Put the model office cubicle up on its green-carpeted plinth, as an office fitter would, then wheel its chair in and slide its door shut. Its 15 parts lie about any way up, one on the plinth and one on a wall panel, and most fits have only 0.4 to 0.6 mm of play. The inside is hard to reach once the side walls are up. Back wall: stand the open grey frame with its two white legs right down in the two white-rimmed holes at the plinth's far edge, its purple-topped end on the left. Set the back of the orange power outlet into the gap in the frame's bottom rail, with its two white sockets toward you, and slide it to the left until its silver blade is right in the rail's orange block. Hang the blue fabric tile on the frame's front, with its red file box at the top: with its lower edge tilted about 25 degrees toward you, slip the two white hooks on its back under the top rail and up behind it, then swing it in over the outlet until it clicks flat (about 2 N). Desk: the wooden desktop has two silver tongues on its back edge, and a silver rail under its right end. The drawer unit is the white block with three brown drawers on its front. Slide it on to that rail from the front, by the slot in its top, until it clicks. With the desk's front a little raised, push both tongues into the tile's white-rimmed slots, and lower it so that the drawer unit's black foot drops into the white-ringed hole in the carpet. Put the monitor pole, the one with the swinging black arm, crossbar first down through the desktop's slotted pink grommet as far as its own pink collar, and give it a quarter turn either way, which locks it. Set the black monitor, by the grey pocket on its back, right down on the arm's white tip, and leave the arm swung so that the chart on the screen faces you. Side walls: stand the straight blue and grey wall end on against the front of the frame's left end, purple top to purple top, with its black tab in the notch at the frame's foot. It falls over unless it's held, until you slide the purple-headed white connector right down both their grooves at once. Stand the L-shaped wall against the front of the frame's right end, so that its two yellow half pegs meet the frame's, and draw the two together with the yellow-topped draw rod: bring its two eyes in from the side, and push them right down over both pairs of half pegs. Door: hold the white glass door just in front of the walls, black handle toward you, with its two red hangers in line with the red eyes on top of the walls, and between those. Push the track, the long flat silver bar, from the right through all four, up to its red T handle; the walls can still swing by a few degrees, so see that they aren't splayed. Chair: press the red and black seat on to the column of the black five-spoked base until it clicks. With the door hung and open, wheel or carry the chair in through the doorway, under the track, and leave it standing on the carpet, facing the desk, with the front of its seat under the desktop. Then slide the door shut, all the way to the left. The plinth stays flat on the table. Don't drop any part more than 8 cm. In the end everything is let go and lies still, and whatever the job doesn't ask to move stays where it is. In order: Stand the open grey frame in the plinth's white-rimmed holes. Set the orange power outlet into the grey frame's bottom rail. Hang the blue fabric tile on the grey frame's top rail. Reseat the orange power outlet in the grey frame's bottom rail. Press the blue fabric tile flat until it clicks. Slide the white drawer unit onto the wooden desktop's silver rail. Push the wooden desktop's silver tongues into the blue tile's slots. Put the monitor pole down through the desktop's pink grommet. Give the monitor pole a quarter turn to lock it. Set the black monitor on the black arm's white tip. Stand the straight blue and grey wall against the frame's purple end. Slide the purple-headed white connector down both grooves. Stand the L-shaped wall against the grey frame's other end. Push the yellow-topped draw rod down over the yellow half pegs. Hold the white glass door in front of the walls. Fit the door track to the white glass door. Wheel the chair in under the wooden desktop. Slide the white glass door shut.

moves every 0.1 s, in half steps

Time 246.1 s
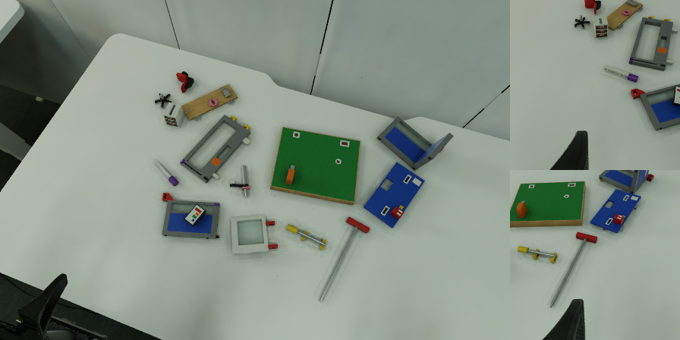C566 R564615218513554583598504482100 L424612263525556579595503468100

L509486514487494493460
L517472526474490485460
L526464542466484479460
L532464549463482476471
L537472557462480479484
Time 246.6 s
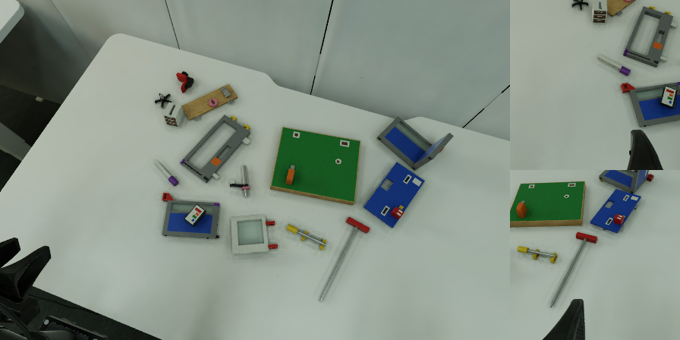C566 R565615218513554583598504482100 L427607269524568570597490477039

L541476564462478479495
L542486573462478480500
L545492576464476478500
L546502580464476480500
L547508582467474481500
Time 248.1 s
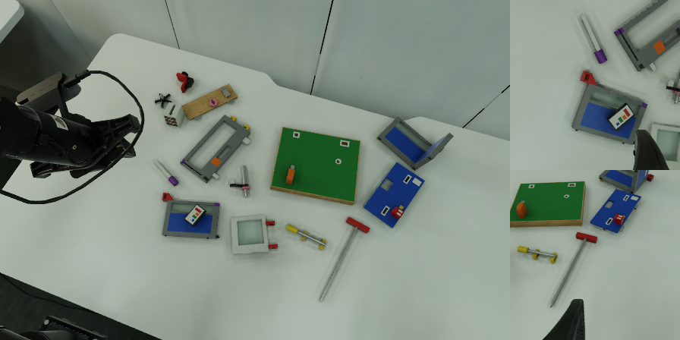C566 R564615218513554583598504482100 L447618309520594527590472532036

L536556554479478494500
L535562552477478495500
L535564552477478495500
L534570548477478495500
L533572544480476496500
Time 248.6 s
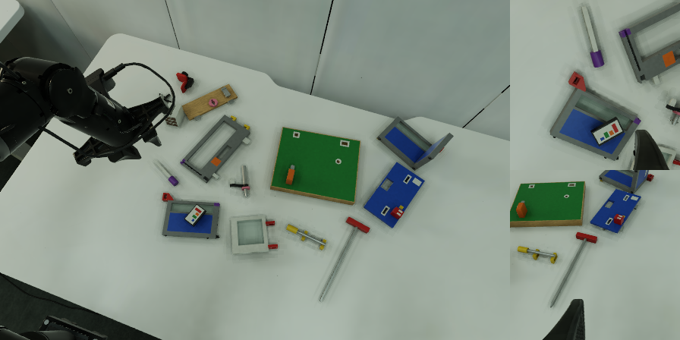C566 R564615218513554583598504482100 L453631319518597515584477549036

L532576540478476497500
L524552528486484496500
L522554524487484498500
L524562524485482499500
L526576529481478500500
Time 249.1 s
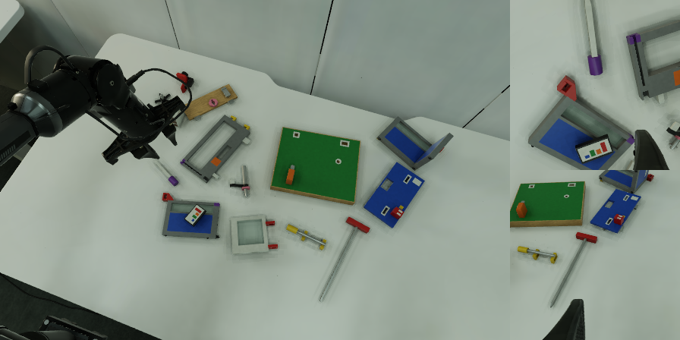C566 R564615218513554583598504482100 L456644325516599505577484561036

L527586525481478500500
L526588521481478500500
L523582518483480499500
L519558513487484498500
L515548508489486499500
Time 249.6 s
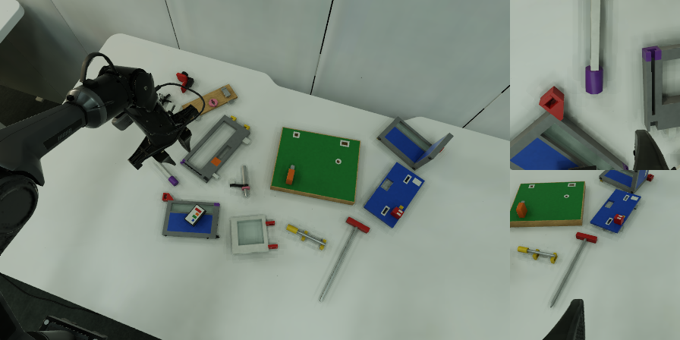C566 R564615218513554583598504482100 L459660329515599495569493572036

L514542506491488499500
L512542505492488501500
L511540503492490501500
L511532503494490500500
L511526503496492499500
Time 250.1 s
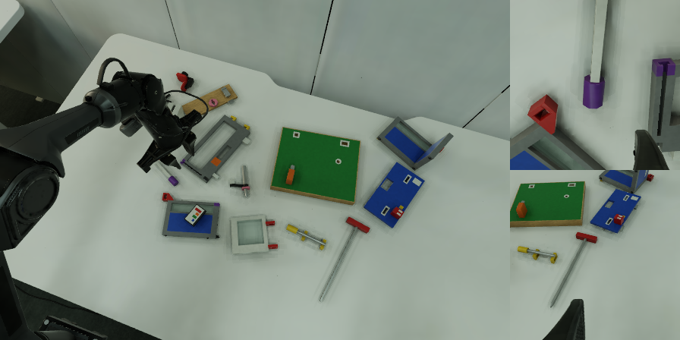C566 R564615218513554583598504482100 L460667330514599491565498576036

L511522503496494499500
L511522503496494499500
L511522501496494499500
L510522499495494497500
L510516497495494497500
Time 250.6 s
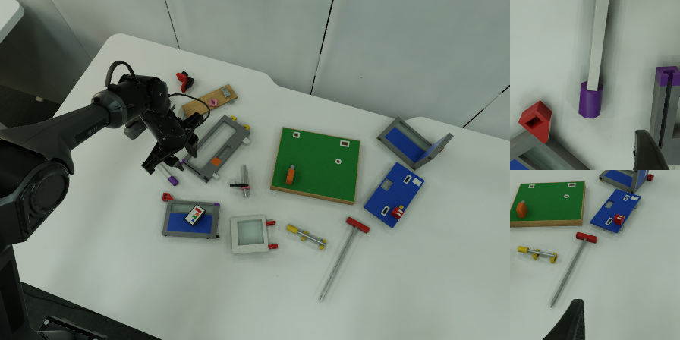C566 R564615218513554583598504482100 L460670330514599489563500577036

L508510499
L506506500
L506504500
L506506498
L506506498
L504504499
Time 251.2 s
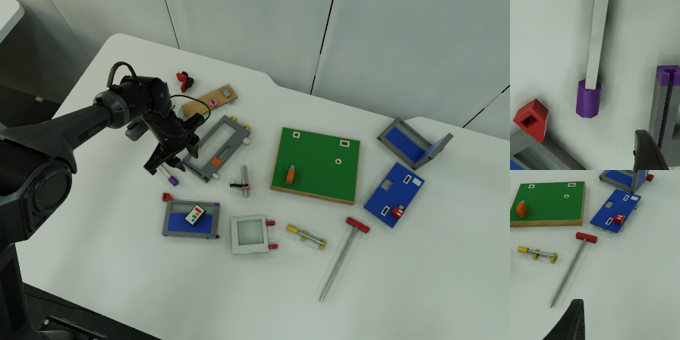C566 R564615218513554583598504482100 L461672330515598488562500578036

L504502499
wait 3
L504508499
L506516498
L505524496
L505526496
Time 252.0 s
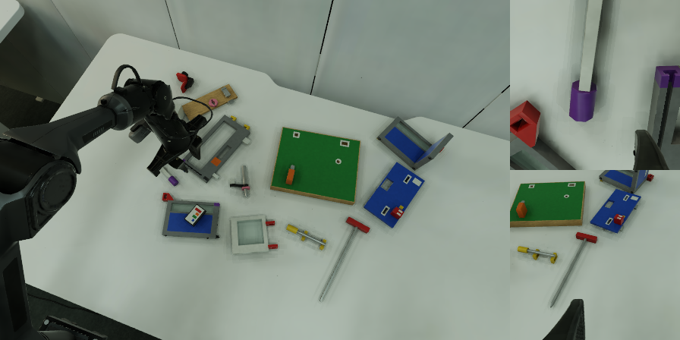C566 R564615218513554583598504482100 L462674331515598489562499579036

L503524495
L499518492
L499518490
L499518490
L499522490
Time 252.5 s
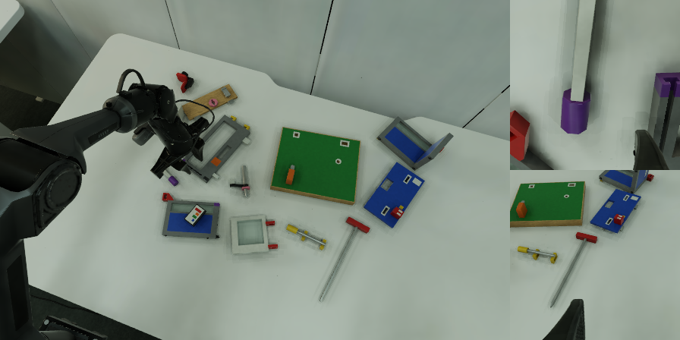C566 R564615218513554583598504482100 L463676331515598490561499579036

L498522488
L497516490
L497510490
L497506490
L497506490
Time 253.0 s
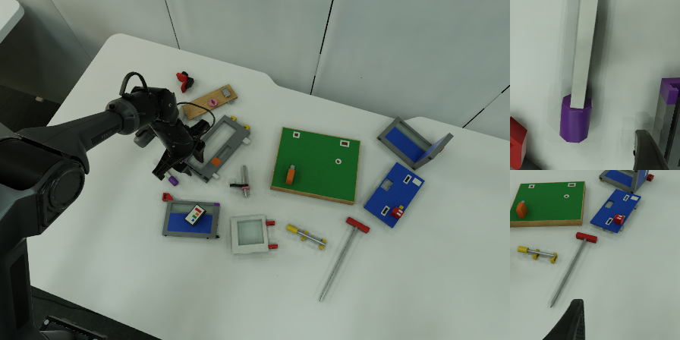C566 R564615218513554583598504482100 L463679330515598489561499579036

L497506490
L498504492
L499502496
hold
hold
hold
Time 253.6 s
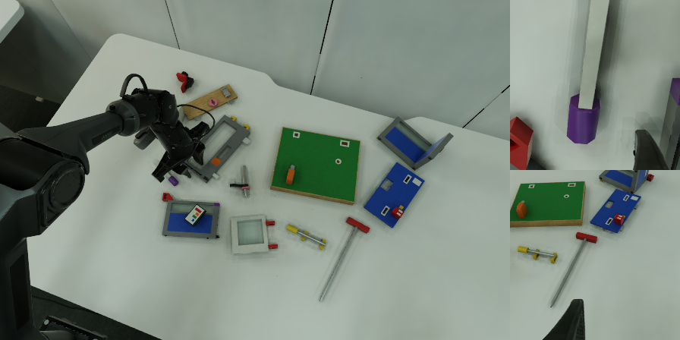C566 R564615218513554583598504482100 L463679329515598488561500579036

L500500500500502500464
L500500500500502500464
L500500500500500500480
L500500500500500500487
L500500500500500500487
L500500500500500500487
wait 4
L501484497
L501468497
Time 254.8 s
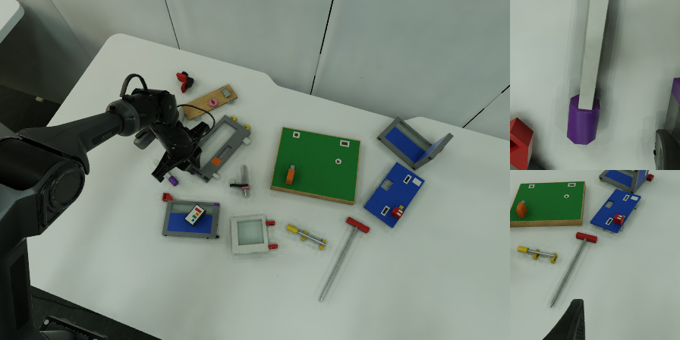C566 R564615218513554583598504482100 L463679329515598488562500579014

L502458493503504497490
L501450491506508494490
L499452484513514489490
L500456481519518486490
L505460488530522482490
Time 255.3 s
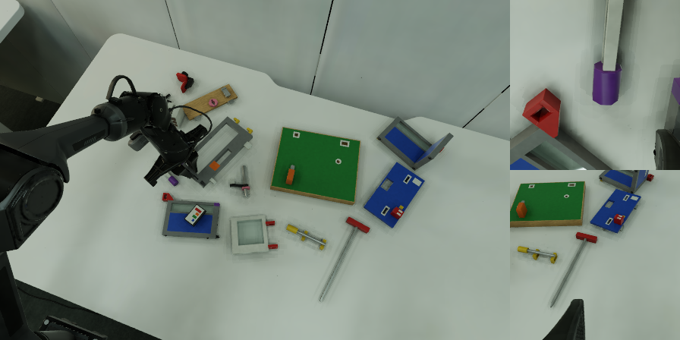C566 R564615218513554583598504482100 L463673324519598491568494573014

L512460498538524482490
L531468524543524482490
L550474545545526484490
L565480559546524485490
L573480565546524487490
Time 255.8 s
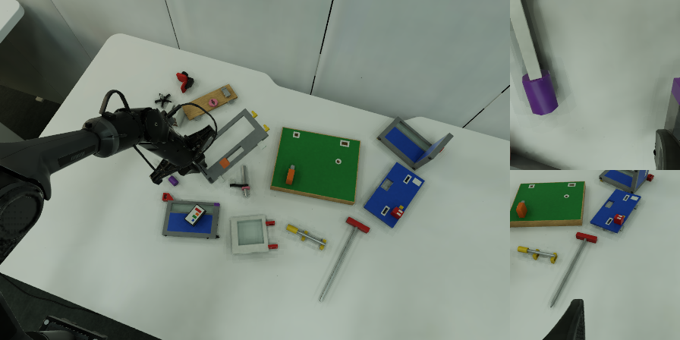C566 R564615218513554583598504482100 L470670328530595512578469554014

L554484552535516491490
L557486553534516494490
L564484562537516492490
L555482554534512494490
L558478557538514494490
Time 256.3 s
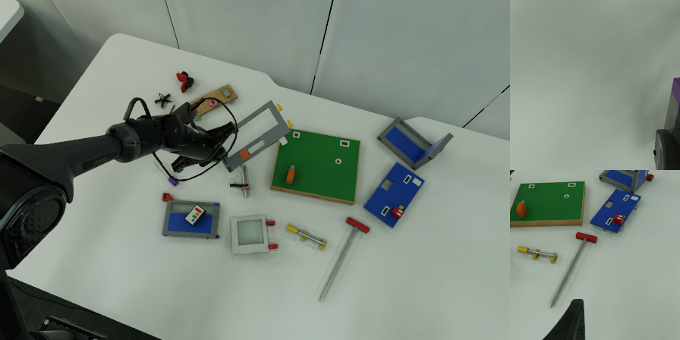C566 R564615218513554583598504482100 L481670335536590527582456537014

L566474561541514496490
L552476553534512495490
L557470553537512497490
L562468558543512497490
L572464563550514499490
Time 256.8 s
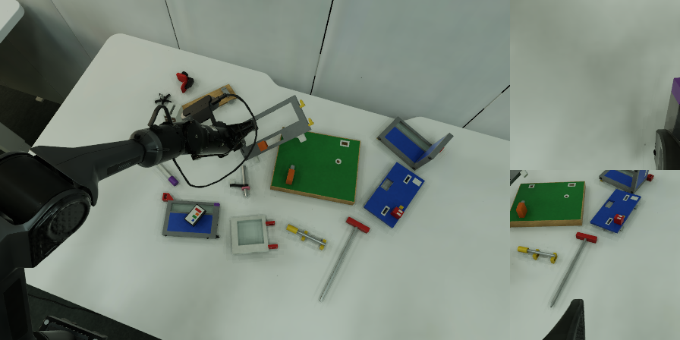C566 R564615218513554583598504482100 L493669342540581542585450517014

L576460562554514500490
L573456557555512501490
L569454554556510503490
L564450551557508507490
L561448546556506510490
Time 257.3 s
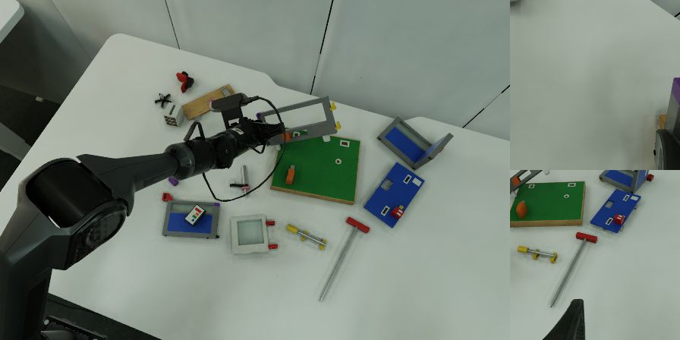C566 R564615218513554583598504482100 L505667349542567560587452493014

L555448541556502510490
L551448534554500512490
L544446528553496515490
L541444523553494515490
L535444516552492517490
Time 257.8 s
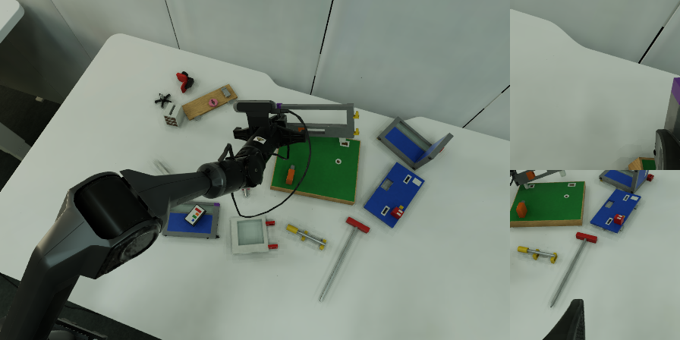C566 R564615218513554583598504482100 L517662352537547580592470475014

L531446511550490520490
L524446503546488521490
L518448498545486522490
L511454496540486519490
L507458496534486514490
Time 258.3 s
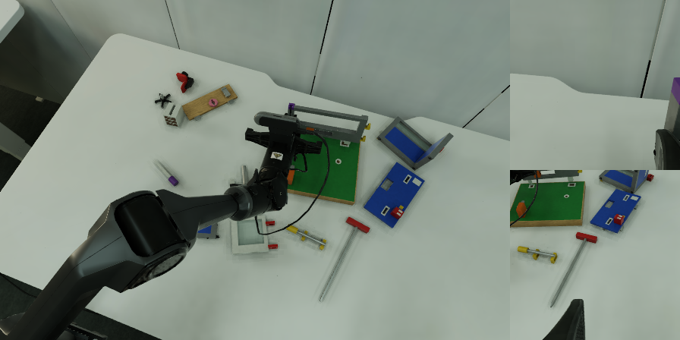C566 R564615218513554583598504482100 L521659350526529592597495475014

L504470499523490507490
L501480504515492501490
L502484508512494498490
L502486508511496496490
L504486507511496496490
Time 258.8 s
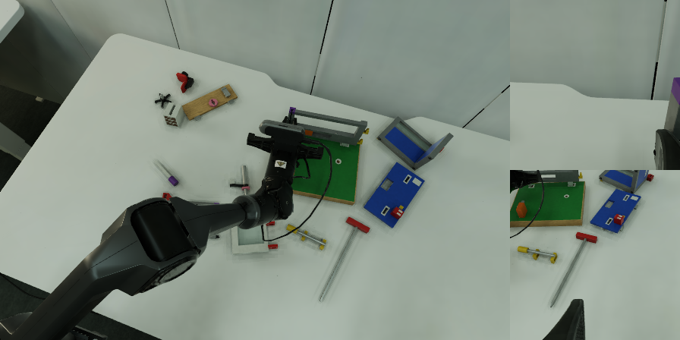C566 R564615218513554583598504482100 L521661349521524595598502478014

L504488505510496497490
L504488505508498498490
L504486505505498496490
L502486506
L502486506
L502486506
L502486506
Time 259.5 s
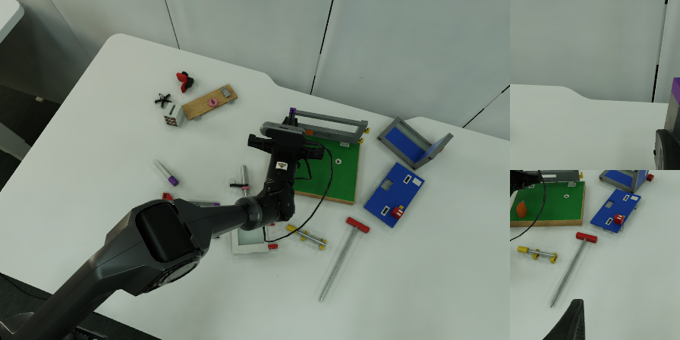C566 R564615218513554583598504482100 L522661349520522595598502479014

L502486506
L501486504
L501486504
L501488504
L501492502
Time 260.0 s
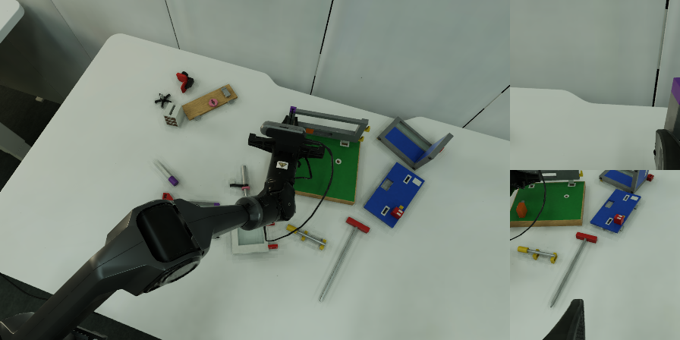C566 R564615218513554583598504482100 L522660350520521596598501479014

L501494502
L501496502
L500496500
L500496500
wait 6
L501500497
L501502497502502499490
L501504496
L500506494
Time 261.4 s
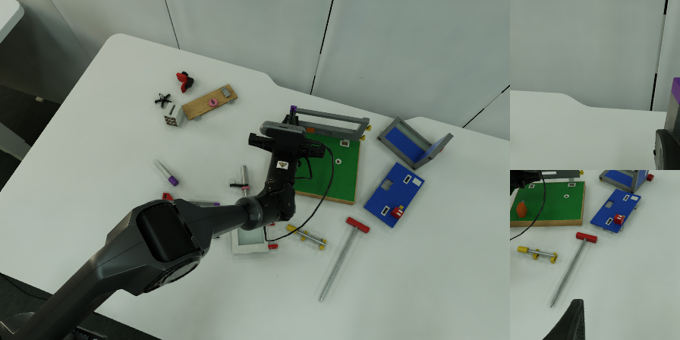C566 R564615218513554583598504482100 L522660350520519596598500479014

L498512494
L499514496
L499516496
L499518496
L499520496
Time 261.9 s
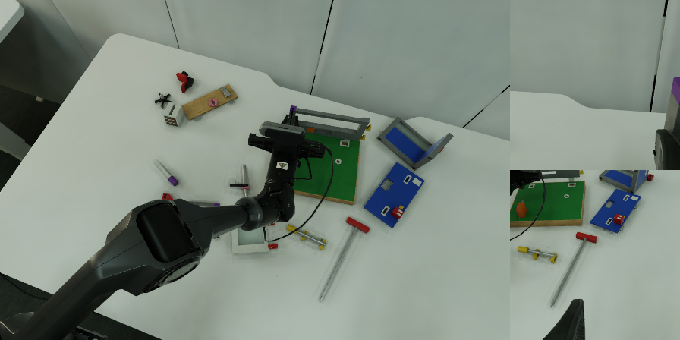C566 R564615218513554583598504482100 L522659350521518596598499479014

L499520496
L499520496
L499520496
L499520496
L499516496
L501510497
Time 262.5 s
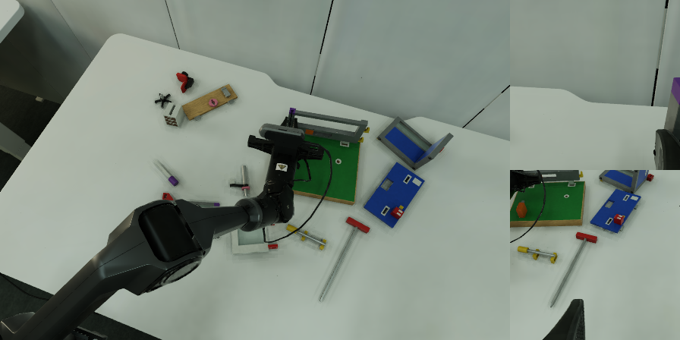C566 R564615218513554583598504482100 L521661350520519596598500479014

L501504497
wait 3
L501504497
L501506496
L501504496
hold
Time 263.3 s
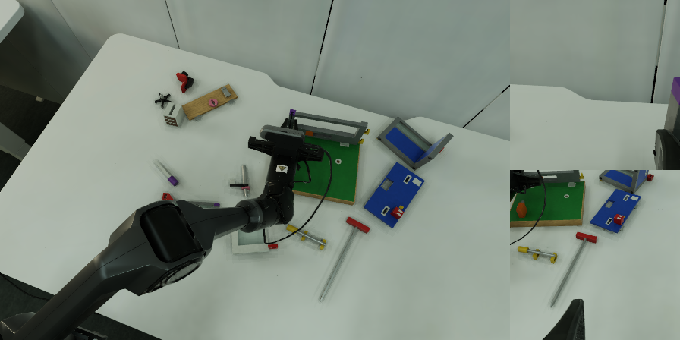C566 R564615218513554583598504482100 L522662349521519596598501479014

hold
hold
L499510498
L499516498
L499516498
L499518498
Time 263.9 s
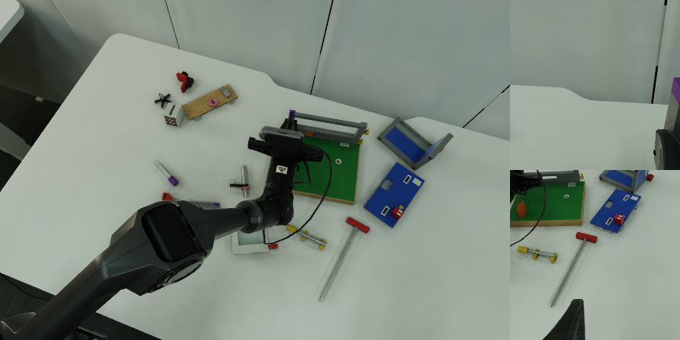C566 R564615218513554583598504482100 L521663349521518596598500479014

L499522498
L499526498
L499530498
L499526498
L502520499
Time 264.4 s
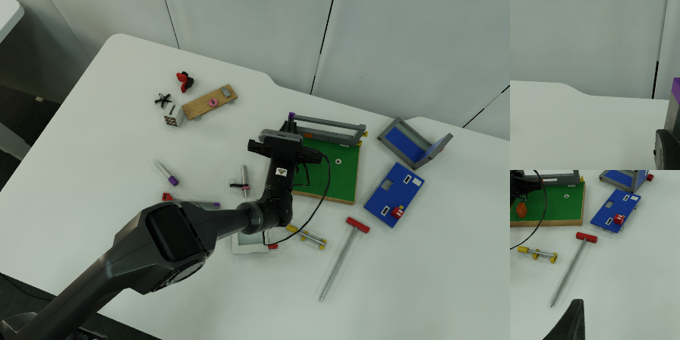C566 R564615218513554583598504482100 L521665349521518596598500479014

L502516499
L500514500
L500512500
L500512500
L500512500
L500510500
L500510500
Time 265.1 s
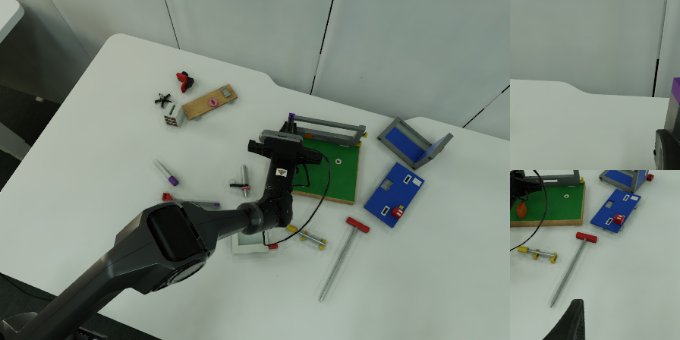C566 R564615218513554583598504482100 L521665349521518596598501479014

L499508498
L501508497
L502508499
L499508498
L497508499
L494508500
L496508499
L496508499
L494508500
L494508500
L496508499
L496508499
L496508499
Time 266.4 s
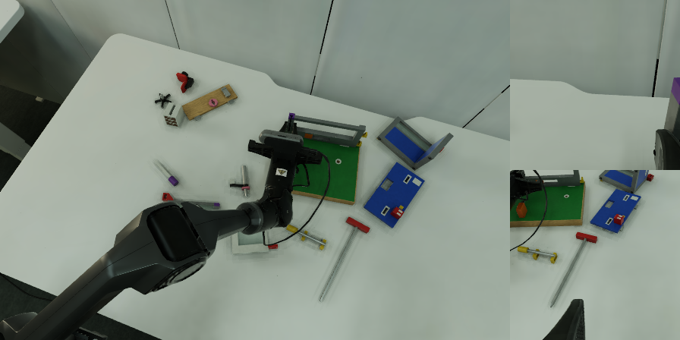C566 R564615218513554583598504482100 L522665349521518596598500479014

L497508499
L497506499
L497506499
L497506499
L502498499500500500523
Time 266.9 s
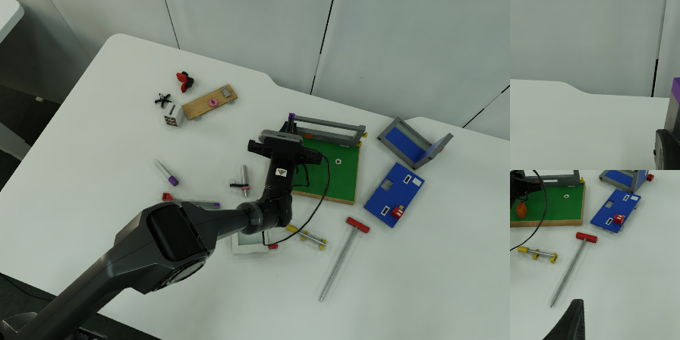C566 R564615218513554583598504482100 L521665349521518596598500479014

L506490500502502499523
L502484487504500499517
L499462477510498497500
L498454467511498496500
L500448460511498496500
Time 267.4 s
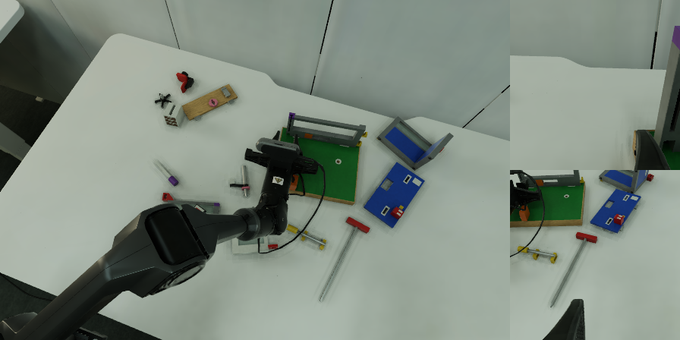C566 R564615218513554583598504482100 L520670345522524595597501477035

L502442461513498496500
L501438464515498493500
L509436470513500489500
L517432474513502488500
L530432482512506484500
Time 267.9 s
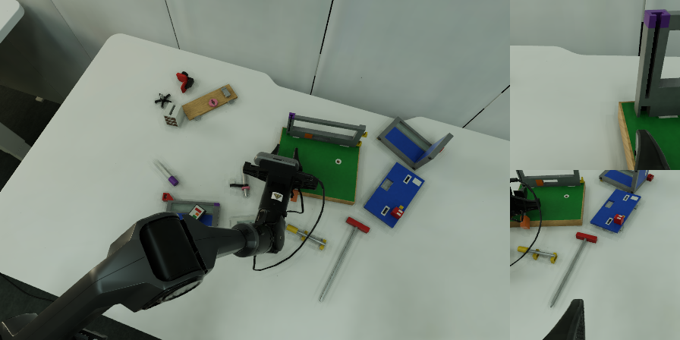C566 R564615218513554583598504482100 L520669335525525594597500475035

L541432489510510480500
L562430489507520475500
L581430483501528470500
L593430475497534470500
L597430469492536469500
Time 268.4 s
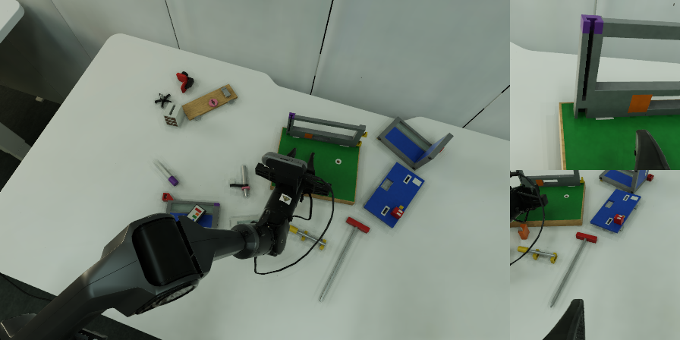C566 R564615218513554583598504482100 L530666330542528587591485461035

L597428463491536471500
L596428459489538472500
L594428451488538475500
L591426448486538475500
L585426444485536480500
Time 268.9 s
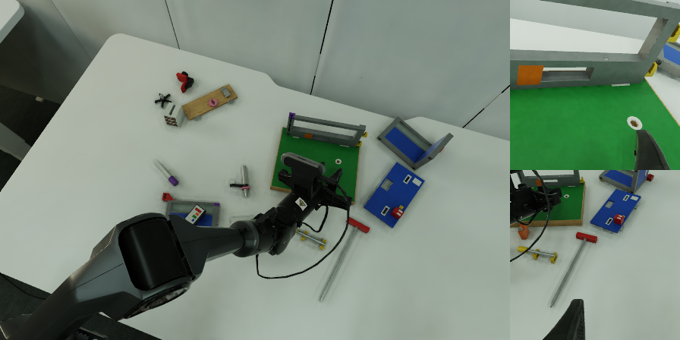C566 R564615218513554583598504482100 L544665320564537567577465446035

L580426441484536482500
L572428437481536487500
L566430437481534491500
L552434438479530498500
L540436441480526504500
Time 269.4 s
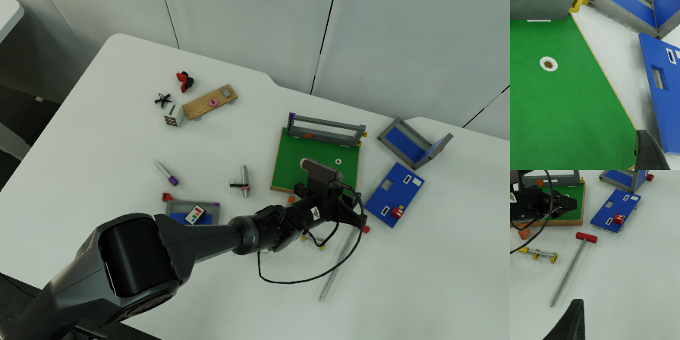C566 R564615218513554583598504482100 L551665306574553542566453441035

L519440454483518514500
L502442466487512519500
L483442486493502523500
L471442507500494525500
L462452527508486527500
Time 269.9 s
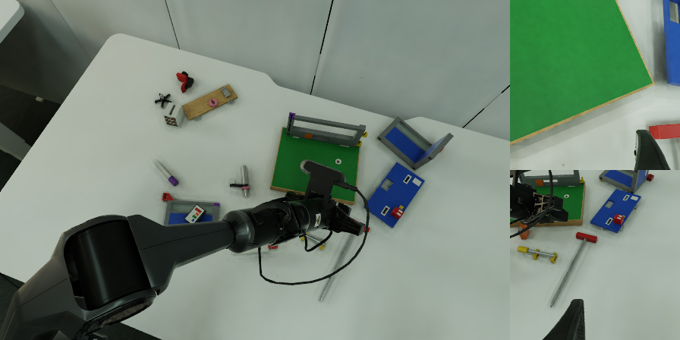C566 R564615218513554583598504482100 L543665299558575531576462448035

L456462541514480525500
L458472545517480522500
L459480542517480520500
L481474531516488510500
L485472532517488507500
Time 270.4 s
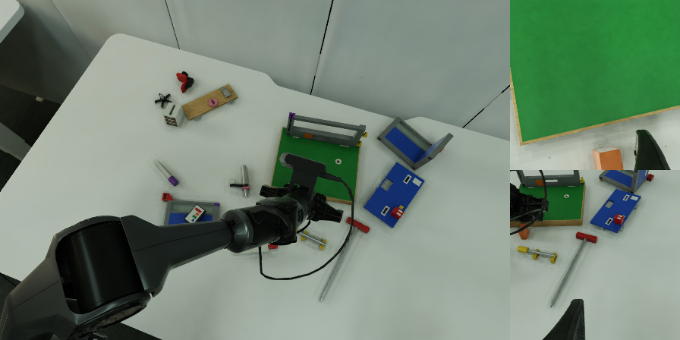C566 R564615218513554583598504482100 L529668307534583544591484460035

L487474531517490507500
L484478530517490507500
L495478523514496504500
L500478521513498502500
L504478520513498500500
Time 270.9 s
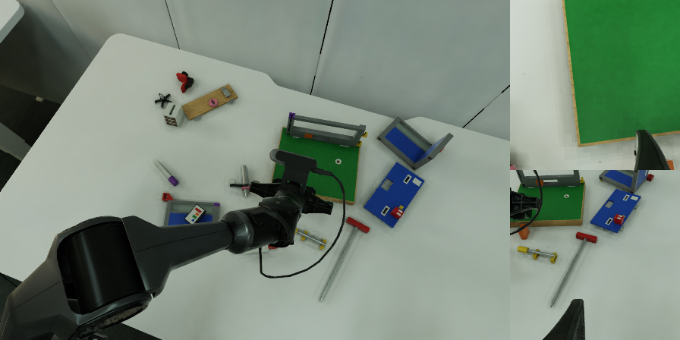C566 R564615218513554583598504482100 L522668312522582553595495469035

L506478519513498500500
L507478517512500498500
L511476513510500499500
L512476513510502499500
L512476513510502499500
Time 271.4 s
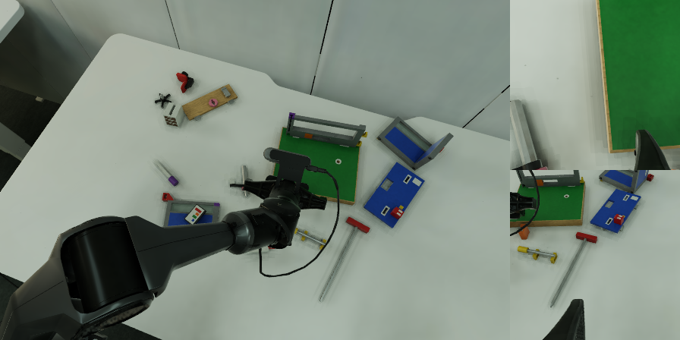C566 R564615218513554583598504482100 L518668314515580558597501474035

L515476514510502497500
L519476509507504496500
L525478505506506494500
L527478504505508494500
L528478504504508492500
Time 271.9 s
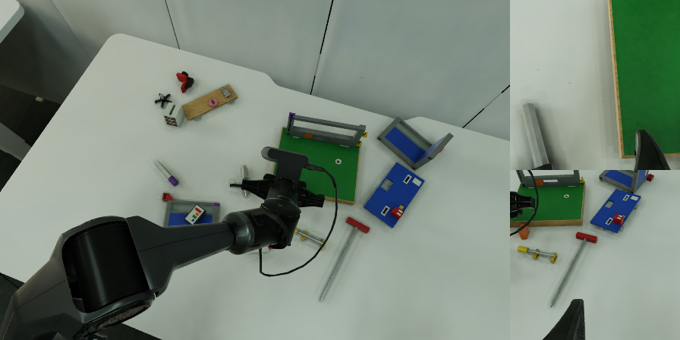C566 R564615218513554583598504482100 L517668315513579560597503476035

L528478502505508494500
L528478502505508494500
L526478502505508494500
L522480503503506495500
L518486503503504495500
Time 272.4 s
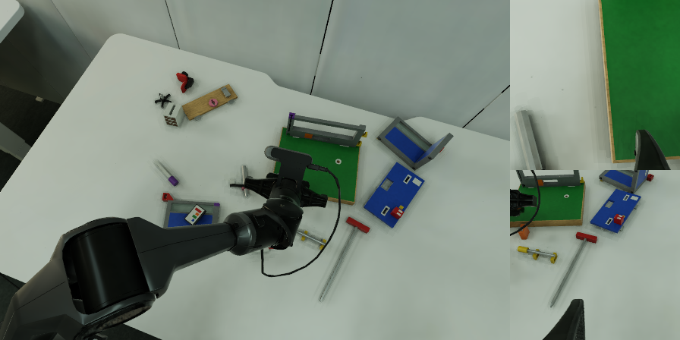C566 R564615218513554583598504482100 L519667316514578561597502474035

L513490500
L506494500
L504496501
L503496501
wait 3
L500508479492502501500
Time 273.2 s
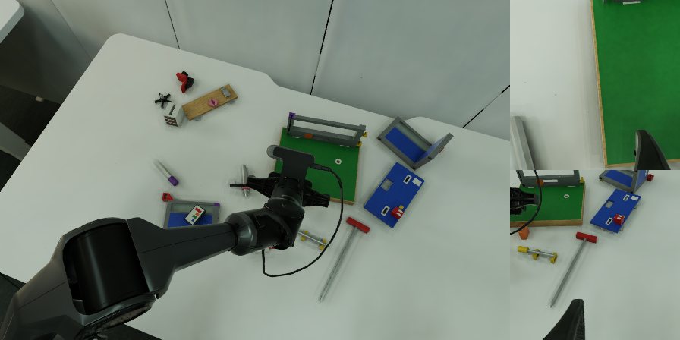C566 R564615218513554583598504482100 L520666316516578561596501473035

L499514463486504502500
L498520453482504504500
L494522460485504505500
L493522464487504506500
L492520469487504506500
